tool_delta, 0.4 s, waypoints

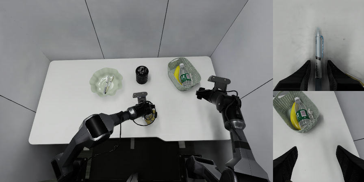R 341 678 308, 12 82 56, 97 1 -22, 73. L 16 886 307, -4 94 34, 99 0 14, 29. Camera 899, -2 90 43, 100 2 0

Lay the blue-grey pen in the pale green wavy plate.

R499500500500500499499 L500500500500499501482
